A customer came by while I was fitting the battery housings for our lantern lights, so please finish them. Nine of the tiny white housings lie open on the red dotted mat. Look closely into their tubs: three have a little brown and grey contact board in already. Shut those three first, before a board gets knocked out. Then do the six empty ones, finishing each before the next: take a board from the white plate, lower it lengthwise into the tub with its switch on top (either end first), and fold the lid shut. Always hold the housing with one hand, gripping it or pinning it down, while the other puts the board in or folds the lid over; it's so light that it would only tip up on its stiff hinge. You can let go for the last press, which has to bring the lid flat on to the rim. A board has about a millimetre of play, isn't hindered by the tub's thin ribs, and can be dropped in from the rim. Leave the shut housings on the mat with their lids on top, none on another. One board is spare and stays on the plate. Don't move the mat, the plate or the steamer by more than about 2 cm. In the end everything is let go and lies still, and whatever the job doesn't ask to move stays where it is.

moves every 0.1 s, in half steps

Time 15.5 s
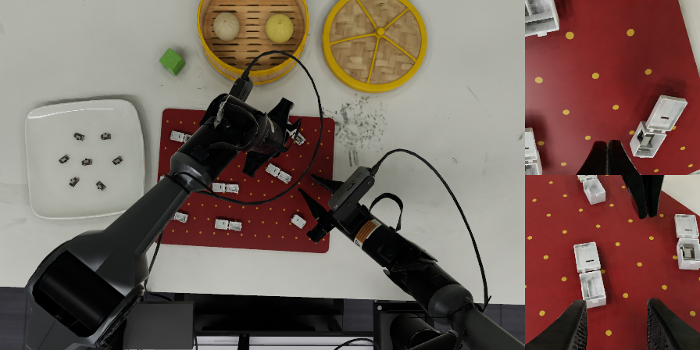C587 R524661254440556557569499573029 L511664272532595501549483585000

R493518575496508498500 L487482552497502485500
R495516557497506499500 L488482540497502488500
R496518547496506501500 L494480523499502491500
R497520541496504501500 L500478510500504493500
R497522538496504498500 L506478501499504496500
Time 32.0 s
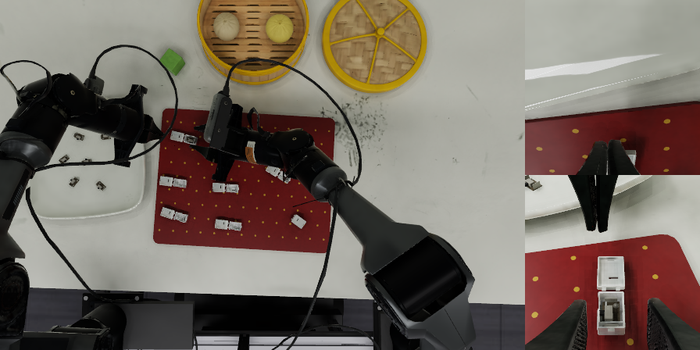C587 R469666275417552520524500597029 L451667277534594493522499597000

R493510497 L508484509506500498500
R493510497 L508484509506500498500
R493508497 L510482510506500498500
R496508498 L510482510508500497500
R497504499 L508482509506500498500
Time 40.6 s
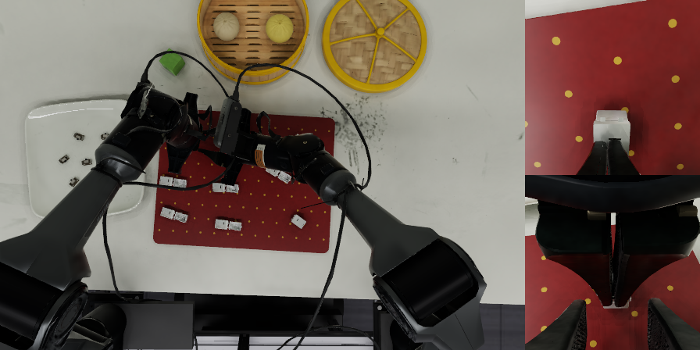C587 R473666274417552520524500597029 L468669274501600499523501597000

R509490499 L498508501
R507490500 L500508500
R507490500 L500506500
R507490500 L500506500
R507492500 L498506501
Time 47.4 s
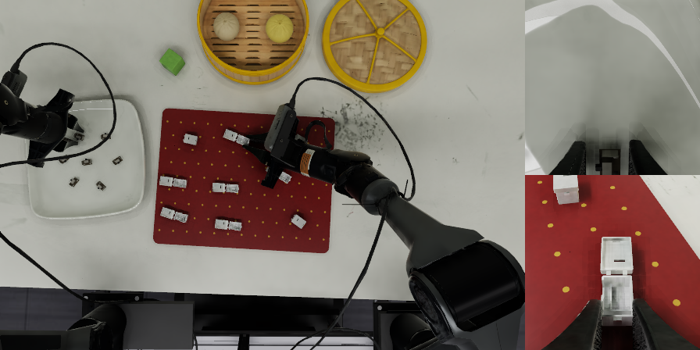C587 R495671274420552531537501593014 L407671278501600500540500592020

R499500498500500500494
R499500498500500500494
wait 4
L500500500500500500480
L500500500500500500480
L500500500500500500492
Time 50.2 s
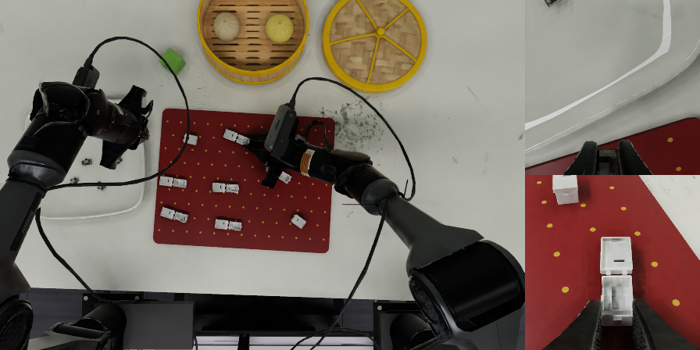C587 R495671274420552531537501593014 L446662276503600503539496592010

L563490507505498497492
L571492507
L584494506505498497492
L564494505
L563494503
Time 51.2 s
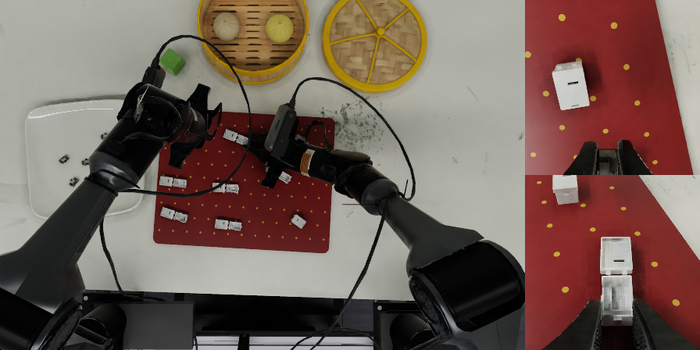C587 R495671274420552531537501593014 L475661277507599507537490592010

L571496497
L549496498
L537498497503500501492
L529500497
L532502497
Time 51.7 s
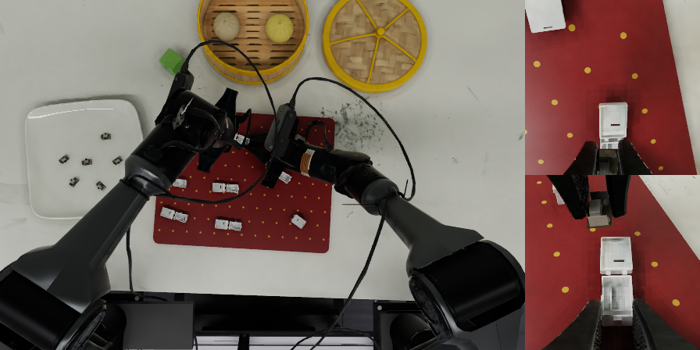C587 R495671274420552531537501593014 L486661275509599508537490592010

L530502498504500502492
L520500501
L511502502
L506506505
L505506507
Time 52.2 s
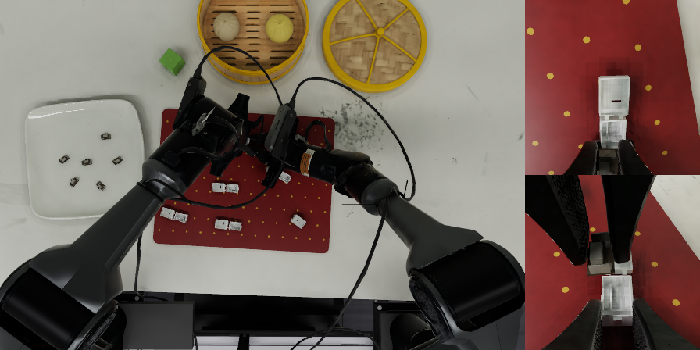C587 R495671274420552531537501593014 L490663274508599508536490593010

L503510508
L500512507
L497510507
L495508506
L493508505
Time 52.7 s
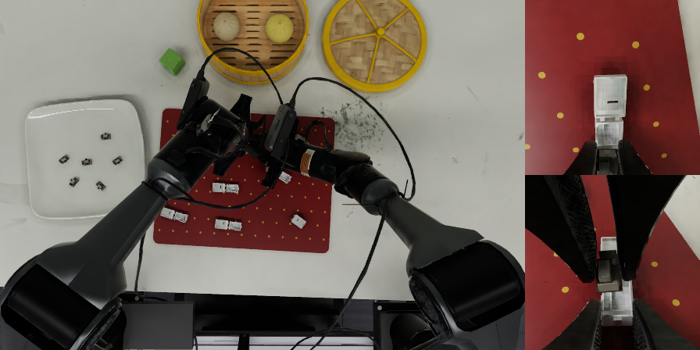C587 R495671274420552531537501593014 L491665274509599509536489593010

L493506505
L493504505
L493502505
L495500506
L496500505
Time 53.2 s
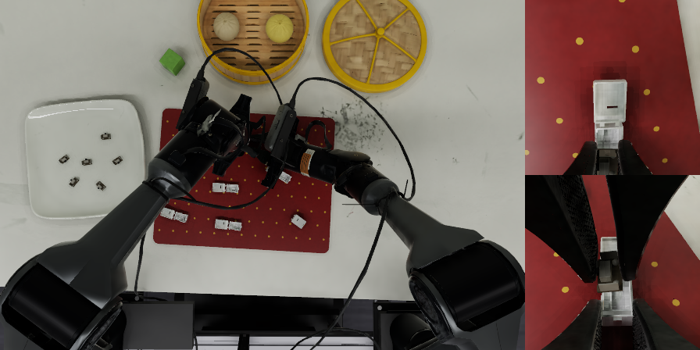C587 R495671274420552531537501593014 L491665274508599509537489592010

L497500502
hold
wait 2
L501498502502500499492
L503500501
L504500502
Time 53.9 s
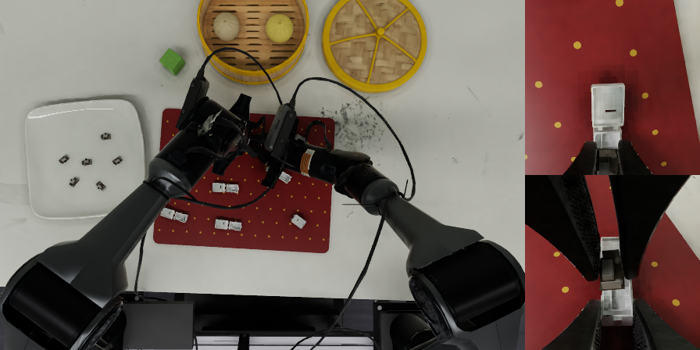C587 R495671274420552531537501593015 L491665275507599510537488592010

L506502501503502501492
L504506499
L504510499
L503516498
L502522499498498501492
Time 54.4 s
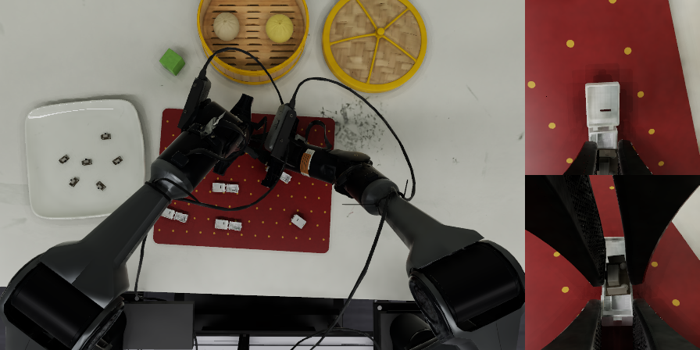C587 R495671274420552531537501593015 L491666275507599511538487592010

L502522499
L502520499
L502514499498500501492
L501512497
L501510497
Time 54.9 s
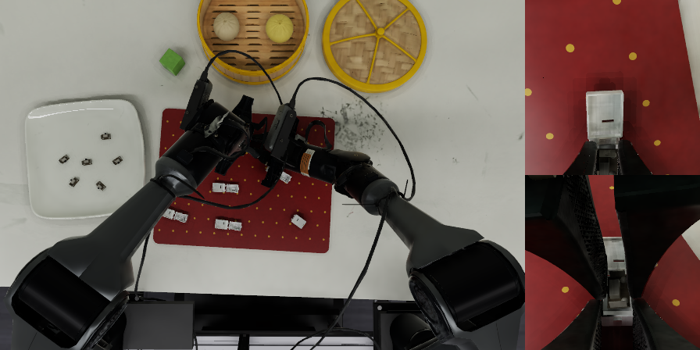C587 R495671274420552531537501593015 L491669275507599510537488592010

L501506497
L501506497
L501506497
L501504497
L501504497
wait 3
L500500500498500501514
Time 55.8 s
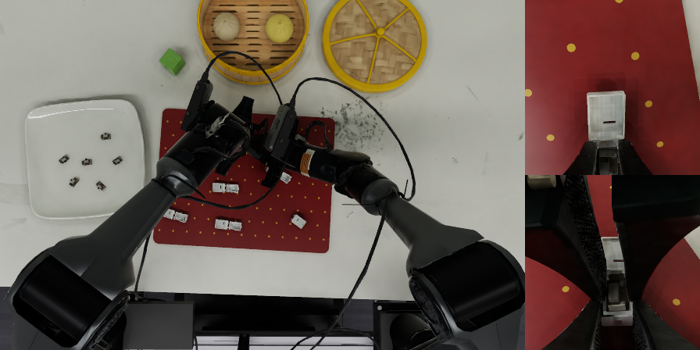C587 R495672274420552531537501593015 L491670275507599510537488592011

L500500500498500501508
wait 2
L501496502
L501496502
L501496502
L501496502
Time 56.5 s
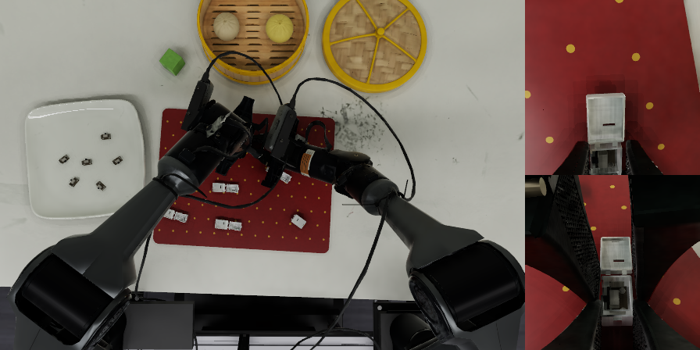C587 R495672274420552531537501593015 L491670275506599510538489592018

hold
L502484503503500498500
L503470505507500495500
L500468507506500491500
L498466508504500488500
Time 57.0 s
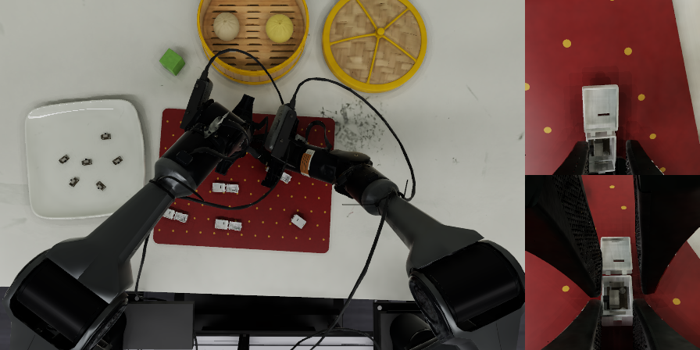C587 R495672274420552531537501593015 L492667276508599511538487592018

L482480510494502480483
L466496511484504470483
L456504511480504463500
L456504511478504461500
L473500506485504471500
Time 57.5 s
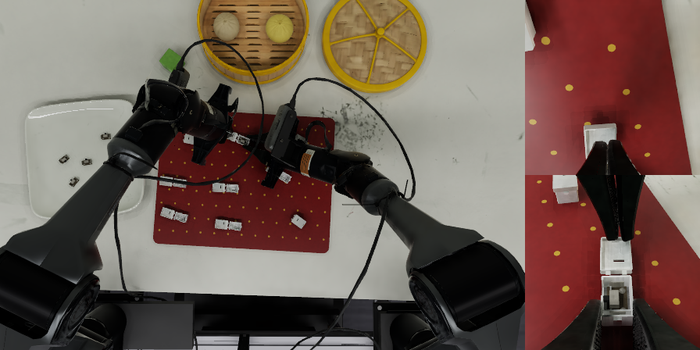C587 R495672274420552531537501593015 L485666279527596501537488592000

L479500505486504473500
L480506499483504475500
L483510497484504477500
L486514497485502481500
R500498500 L494514499488502486500
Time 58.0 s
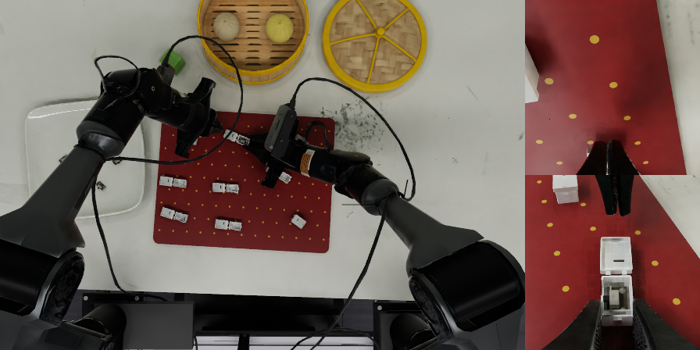C587 R495672274420552531537501593015 L480668280540591493537491592000

L501510497493502490500
R500492500 L505510497494500492500
R500486500 L506510498494500492500
R500486500 L505512497494498495500
R500488500 L505510497495498496500
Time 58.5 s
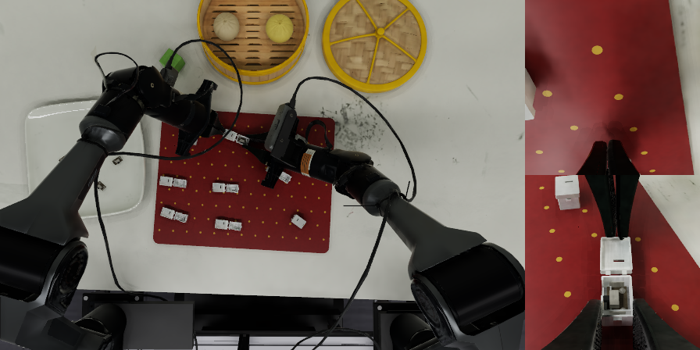C587 R495670274420551531537501593015 L481670279542590489538493592000

R502490499 L503506498497498495500
R502494499 L502504499
R502496499
hold
hold
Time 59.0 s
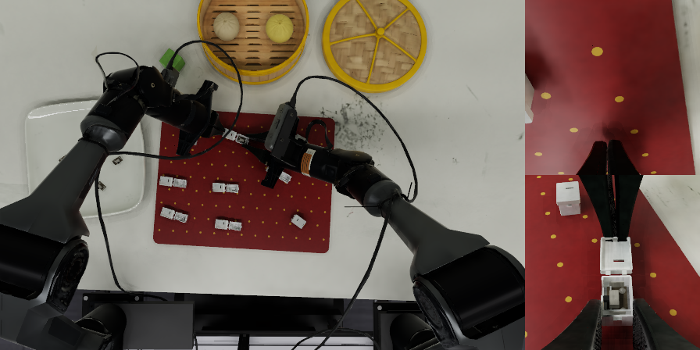C587 R495669274420551532537500593015 L482670279543589489538493592000

hold
hold
hold
hold
hold
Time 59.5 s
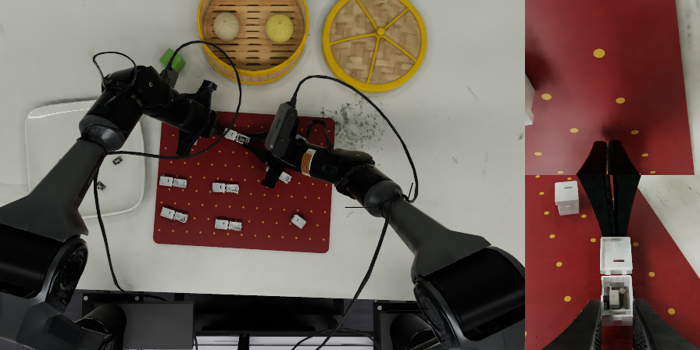C587 R495669274420551532537501593015 L482671279544589488537494593000

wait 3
L504498499498500501500
L509498496
L517498493494500502500
L522496493493500500500
L520494494493500500500
L514492493
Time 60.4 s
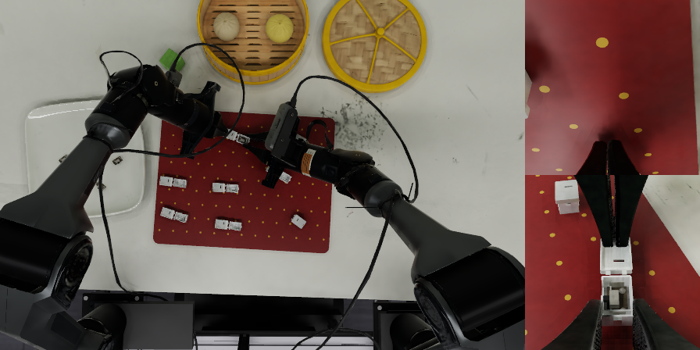C587 R495669274420552532537501593015 L483671278544589486536497593000

L509484496500500500500
L508476497
R498502501 L508472497504502499500
R498504501 L509466496506502501500
R498508501 L514468493506502505500
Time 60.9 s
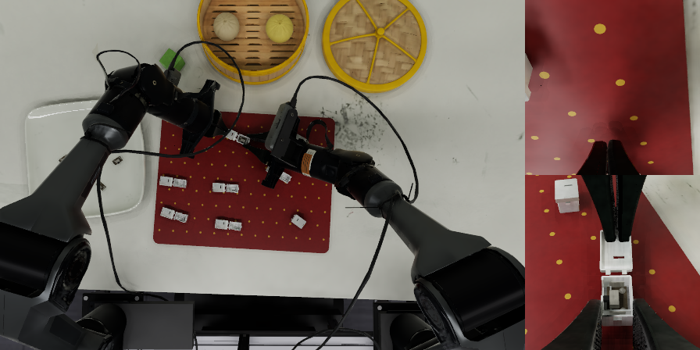C587 R495669274421552532537501593015 L483669279545589487535496593000

R499512503 L518476490508502512500
R498516501 L521484488509502520500
R498520501 L523486491512502528500
R499518503 L522486497515500533500
R498514501 L523482501519498535500
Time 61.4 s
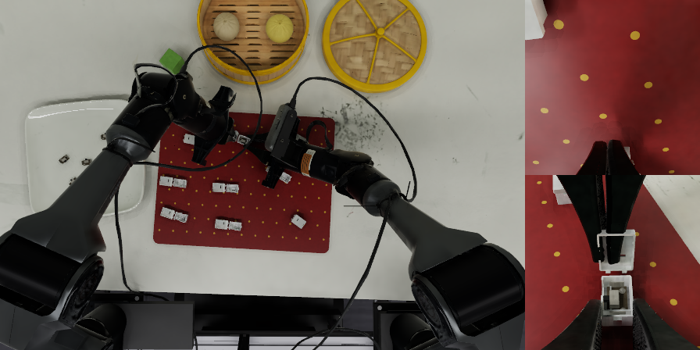C587 R496671274421552532537500593015 L487668275530595490537498593000

R498508501 L526482502521496534500
R498506501 L527484504521496531500
R498506501 L527490504520498525500
R498506501 L527494501518498519500
R498504501 L521496502517498518500
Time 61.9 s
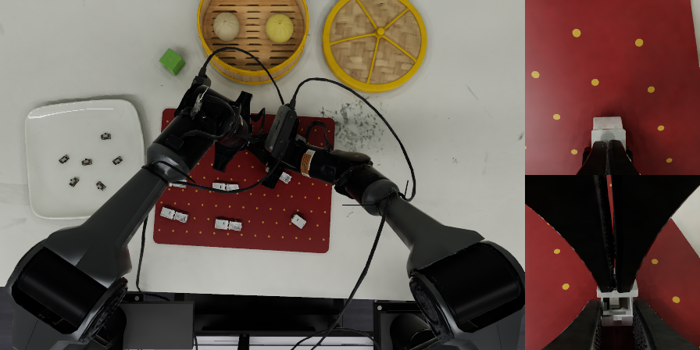C587 R495672274421552531537501593015 L492667274512599500537495593000

L517494503516498516500
L512490507515498511500
L507490507513500508500
L506492508508500504500
L506492508507500503500
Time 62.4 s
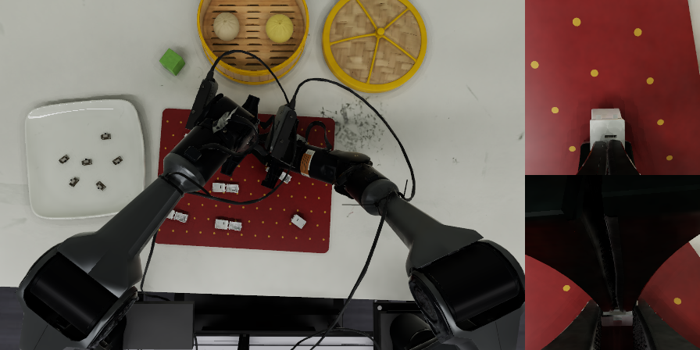C587 R495672274420551531537501593015 L494667274505600506536493593000

R500500500500500500516 L505494507
R503500501502500499516 L503496505
R512490497502500499511 L503506505499500503500
R517482493 L501512504
R519480492 L499512503497500502500
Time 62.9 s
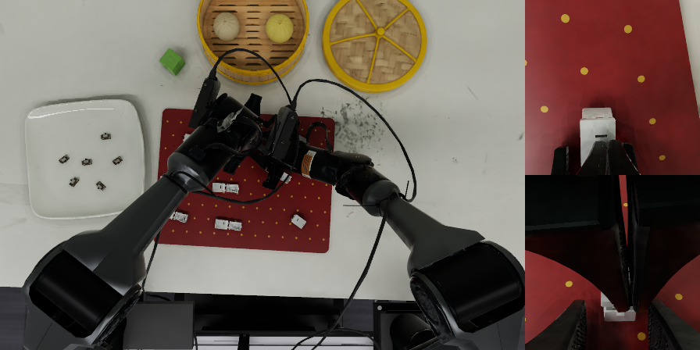C587 R496671273420552531537501593030 L494668275504600507536492593000

R520476494 L497512499497500502500
R520476494 L498508501
R519476492 L497508499497500502500
R519478492 L497508499
R514480493 L497508499494500502500
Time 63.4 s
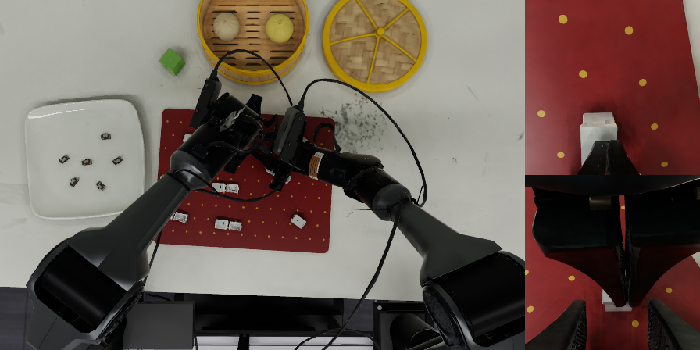C587 R499668272421552532537500593030 L495669275504600506536493593000

R514480493 L496508498
R514480493 L496508498
R513482494 L496508498
R509486496 L498508497
R508490497 L497508495
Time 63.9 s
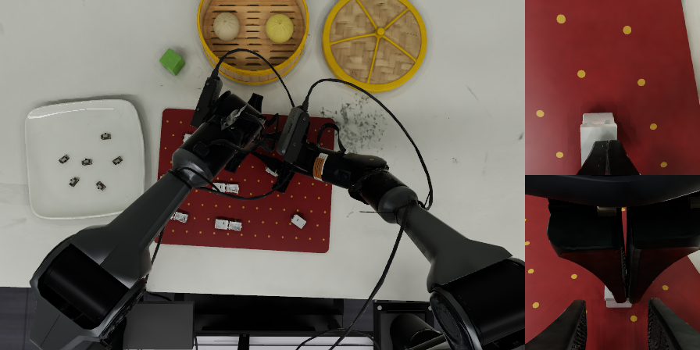C587 R500667272420552532537500593030 L495669275503600505537494593000

R507490495 L498506497
R507490495 L498506497
R506490498 L498506497
R504494499 L498506497
R502496499 L498506497
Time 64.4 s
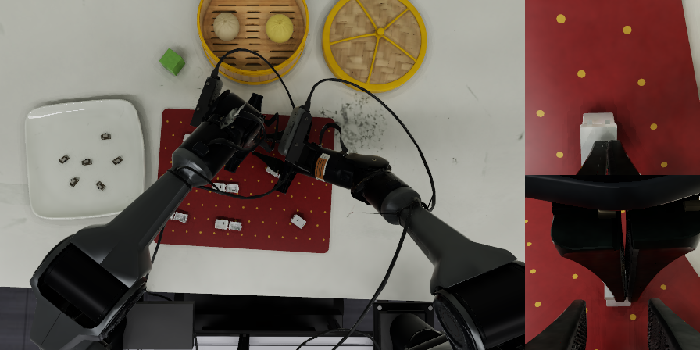C587 R501666271420552532537500593030 L495669275504600505537494593000

L498506497
L498504497
L498504497
L498504497
L498504497
L499504498
R502498496 L500494500502500499500
R505496494499502498500 L501484502503500498500
R513492487499504498500 L503462505508500494500
R516490481499506498500 L506442508512500492500
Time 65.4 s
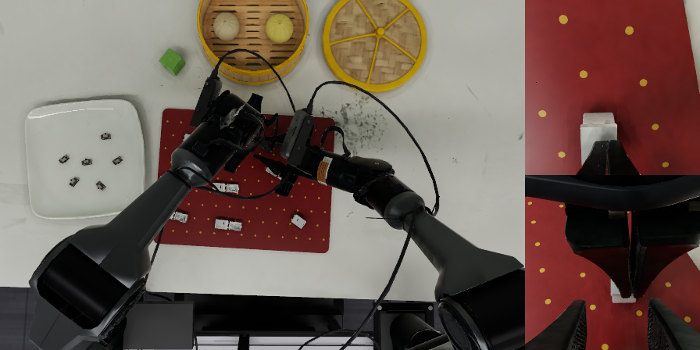C587 R502664269420552532537501593030 L494669275503600505537494593000

R521490478498508497500 L501442509512500492500
R524488481499510496500 L501446512512500492500
R523492484499510496500 L472452502510504493521
R521498485499510496500 L446458491507508495521
R518502490499508496500 L445460494507510495515
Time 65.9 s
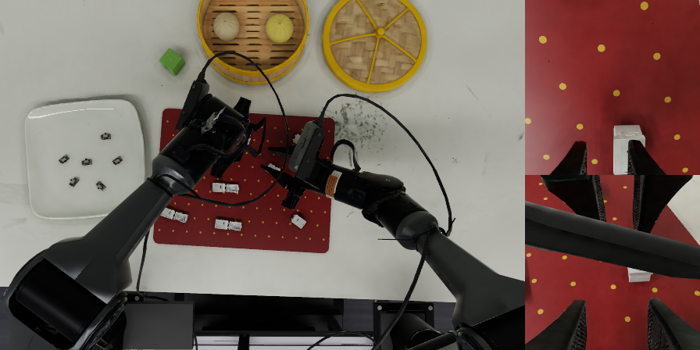C587 R505662264422553534541502591030 L488666272503600503538496592020

R519504492501508494500 L442460496508510494500
R516506491501506494500 L439460496511512495500
R516508489501506494500 L431460491511512495500
R513506494501506497500 L455462502511510495500
R513508494501506497500 L454464500511510495500
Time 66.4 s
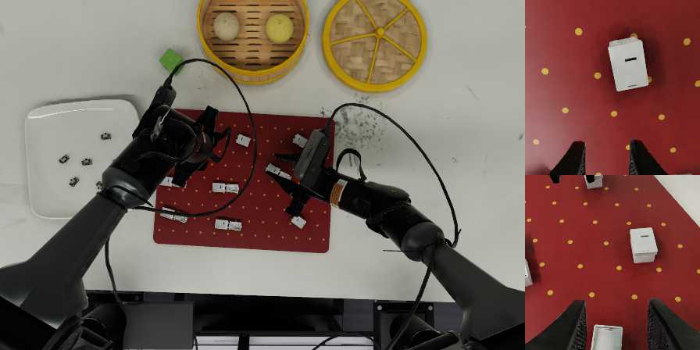C587 R508662261424554536544502590030 L473664268503600501544498590021

R514508493501506497500 L446464499509510496500
R516508489501506494500 L431464491509512496500
R513506494502506496500 L452466501509510496500
R513506494502506496500 L451470500511510495500
R513508494501506497500 L443472498511512495500
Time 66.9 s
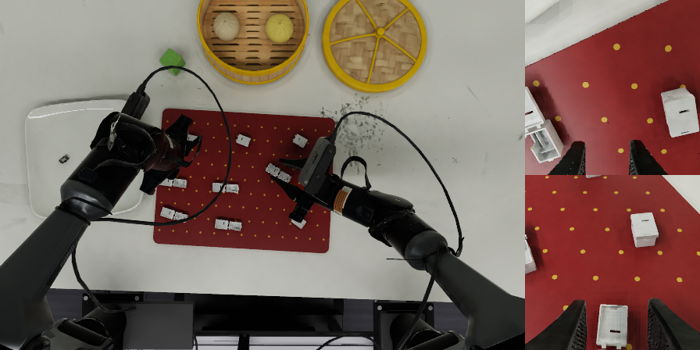C587 R510663259426555538547502588030 L461662264503600499549499587021

R512508489499504496500 L429474493511512498500
R512510489 L422478493509514499500
R513510491501504497500 L422480493509514499500
R513510491501506497500 L421482494510514500500
R509506496 L451480502512510499500
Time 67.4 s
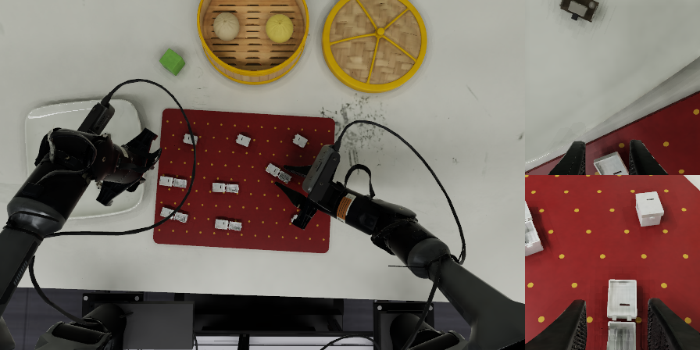C587 R512665256427557539549502587030 L444663258502600496556502583021

R508504497 L451482502512510499500
R508506497503502498500 L440484500512512499500
R507506495501502497500 L425488496512514499500
R506504498 L446484503512510499500
R506504498 L453484506513510501500
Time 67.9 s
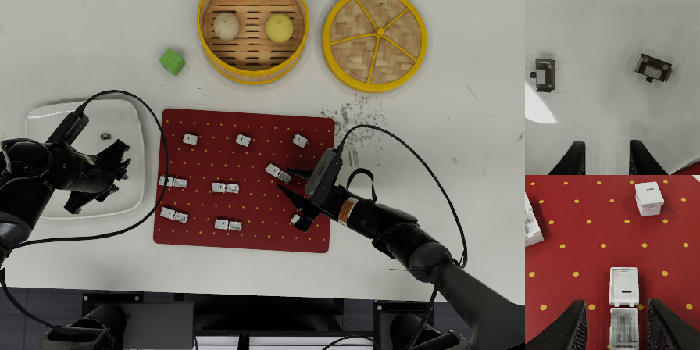C587 R514666255428557540550502587030 L432664254502600494561503579021

R506506498502504499500 L457484508513508501500
R508504497 L456484506513508501500
R506502498 L460484508511508502500
R502502499 L466482511511508502500
R503502501 L472482512514506503500
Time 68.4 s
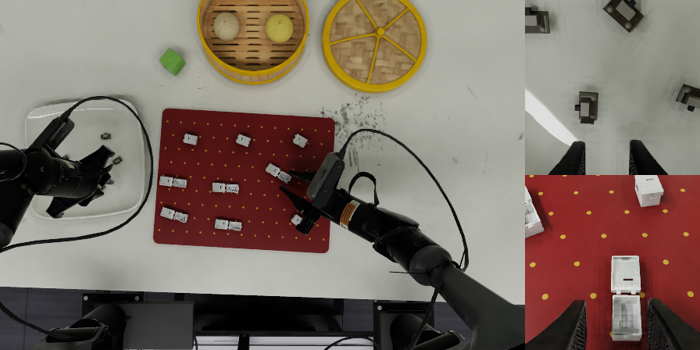C587 R515667254429558541551501586030 L425665252503600494564503577021

L475482513514506503500
R503502501 L477482513512504504500
R503502501502502499500 L479482515512504504500
R503502501 L479482515512504504500
R504502502 L479482515512506504500
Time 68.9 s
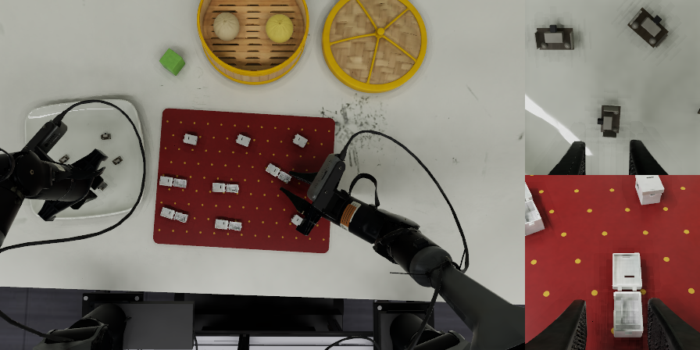C587 R515667253429558541551501586030 L421666251503600493565503576021

L482480517512504504500
L488480518512504504500
L491480518512502504500
L494480519512502504500
L494480519512502504500
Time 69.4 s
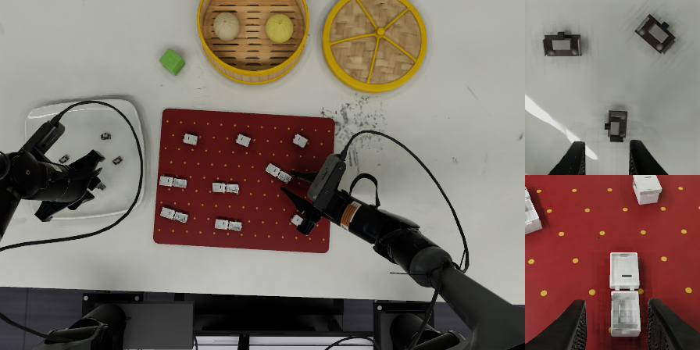C587 R515667253430557542551500586030 L420665251503600494565503576021

L494480519512502504500
L494482516511502502500
L495488513508502502500
L497492509
L499496506
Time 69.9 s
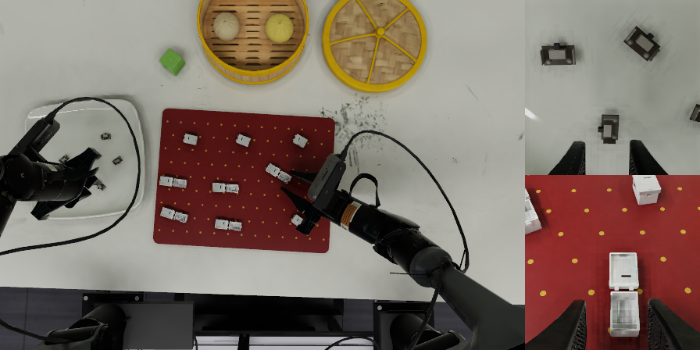C587 R515667254430557542551500586030 L420663252502600498566500575021

L499498503
hold
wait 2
R501506502499502498500 L501510502
R502512503 L501520502500504500500
R503520505499504498500 L500536500
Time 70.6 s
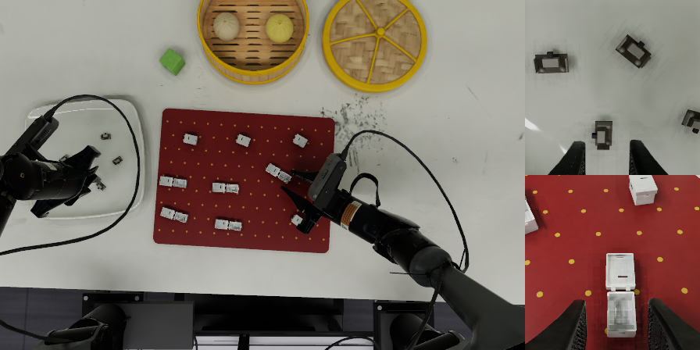C587 R515667254430557543552500585030 L419664254502600501567498575021

R506530505 L501550494497506499500
R504526502 L502550492496504501500
R503520501 L502542492
R503512501 L502526492
R503508501 L502518489
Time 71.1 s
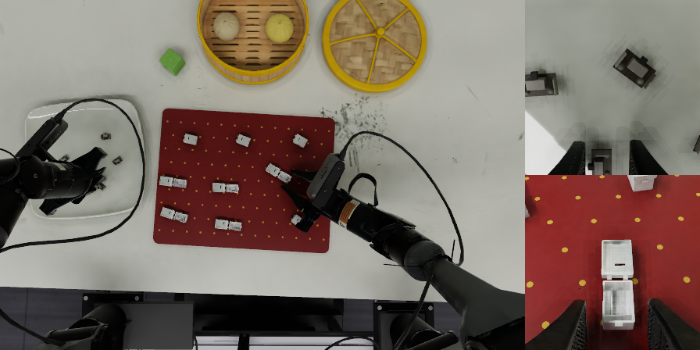C587 R516670254431558543553500585030 L419670254501600502568498573021

R503508501 L502514489494500499500
R503508501 L502512489494498499500
R503506501 L502512489494500499500
L502512489494500499500
R501500502498500501478 L502510489
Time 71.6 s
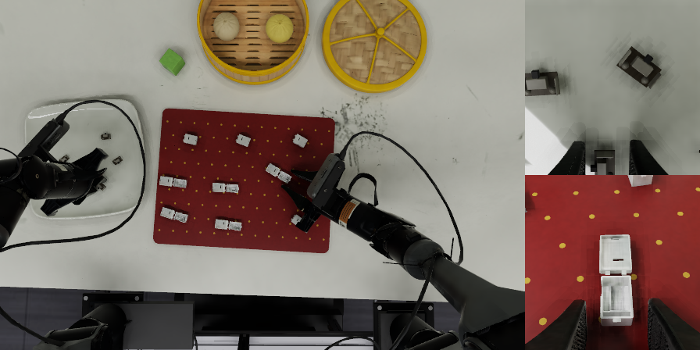C587 R516671254431558543553500585024 L419671254501600500568499573021

R500500500498500501478 L503506493
R500500500498500501489 L501504497
R497500499500500500494
R497500499500500500494
R497500499500500500494
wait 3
R500500500
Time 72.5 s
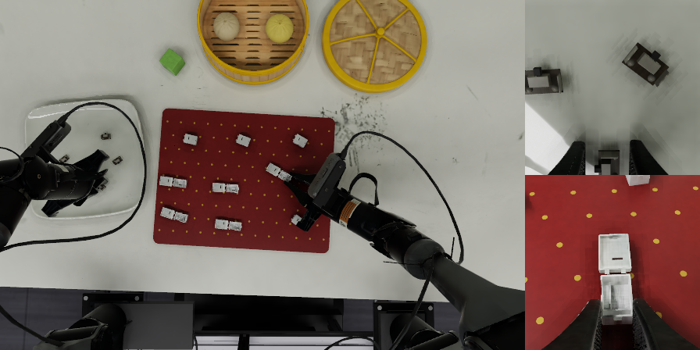C587 R516671255431558543553500585014 L419671253501600499568500573021

L500500500500500500479
L500500500500500500479
L500500500500500500492
L500500500500500500492
L500500500500500500492
L502490499
L502480499
L524464500500498500492
L547446504502496499492
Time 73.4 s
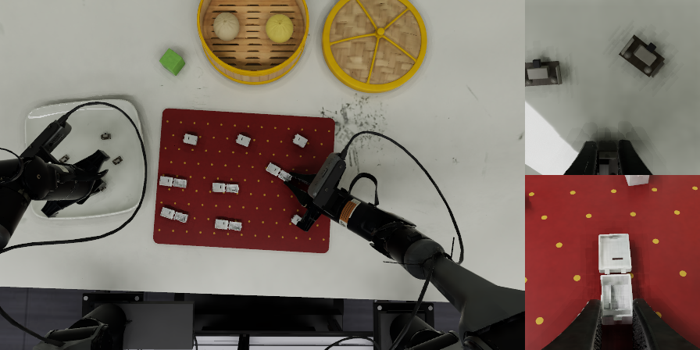C587 R516671255431558544554500584014 L421669253502600499568500573009

L546450507
L556458508502494496492
L569466509502494496492
L583466508502492496492
L562472506502492496492
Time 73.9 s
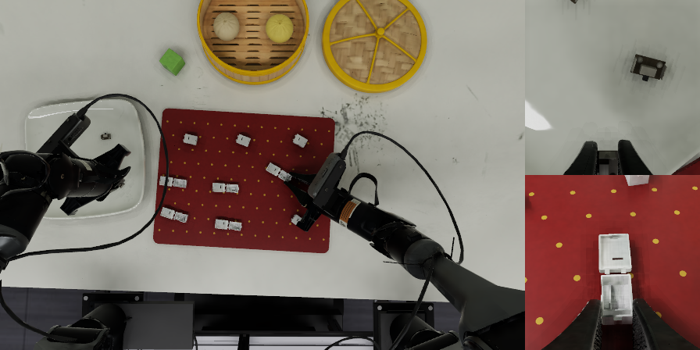C587 R516671255431558544554500584014 L433663254502600500567499574010

L565480506502492496492
L574484505502492496492
L591486508504492495492
L567490505502492496492
L568492504499492496492
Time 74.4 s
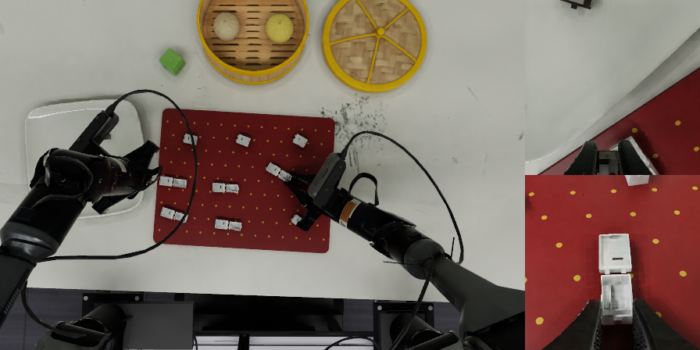C587 R516671255431558544554500584014 L447662256503600502565496576010

L577492506499492496492
L591492508501492494492
L568494504499492496492
L570494503499492496492
L575494504499492496492
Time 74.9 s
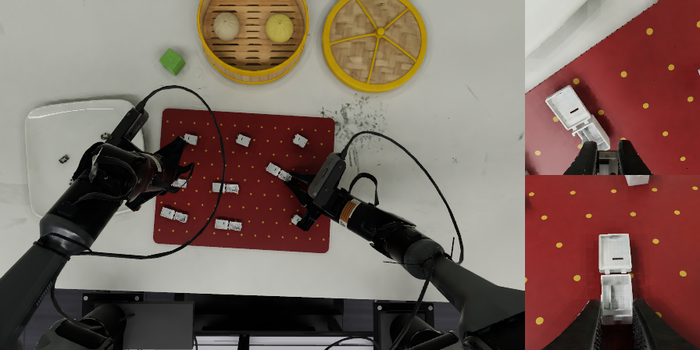C587 R516671255431558544554500584014 L461661257505600503562494578010

L590492504499492496492
L567492502501492497492
L567492502501492497492
L574492502499492498492
L587490503499492496492
